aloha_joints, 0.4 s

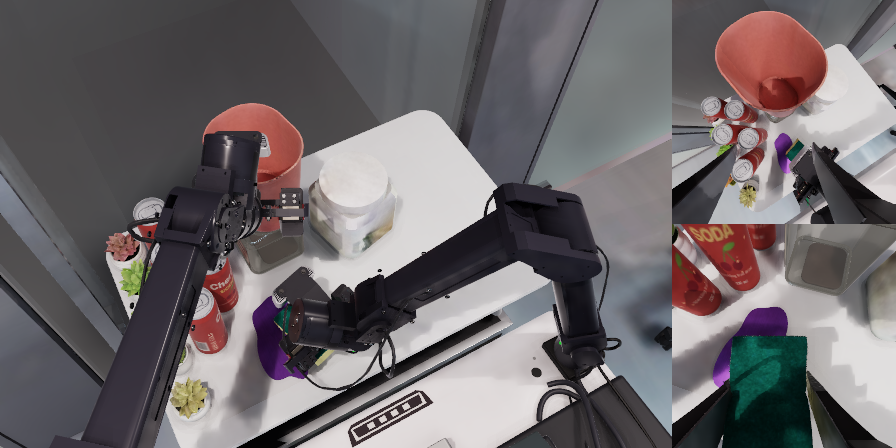R joints 66 109 59 -14 25 40, 236 33 49, 52 16 -84, 31 -95 1, 68. L joints -39 86 92 -57 -10 -8, 329 72 294, 51 -27 -82, -47 -88 0, 87. Camera -153 191 1035, 47 -25 -85, -47 -88 0
[-0.682, 1.509, 1.600, -0.993, -0.174, -0.143, 0.99, 1.145, 1.905, 1.034, -0.245, 0.439, 0.707, 0.78]

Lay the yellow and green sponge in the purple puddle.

[-0.681, 1.508, 1.599, -0.993, -0.177, -0.143, 1.00, 1.182, 2.014, 1.154, -0.273, 0.474, 0.758, 0.32]
